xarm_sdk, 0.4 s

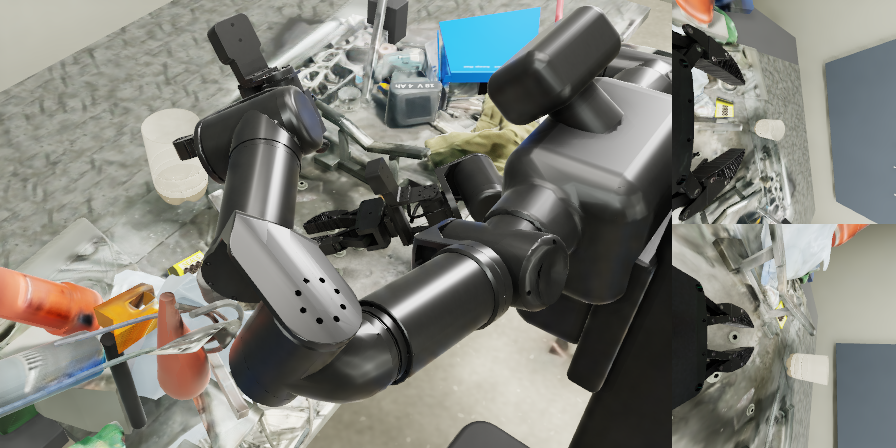R 430 60 45, 80 45 -39, 49 -87 0, 36. L 474 217 360, 80 -14 -59, -17 -99 0, 105. Camera -197 774 1005, 44 -56 -70, -78 -62 0
right.set_servo_cartesian([430.2, 59.6, 45.1, 179.4, -66.8, 29.9])
right.set_gripper_position(291)
left.set_servo_cartesian([473.7, 216.7, 359.6, 179.6, -54.2, -9.2])
left.set_gripper_position(850)

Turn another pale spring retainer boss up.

right.set_servo_cartesian([430.1, 60.5, 16.5, 179.4, -66.4, 30.1])
right.set_gripper_position(299)
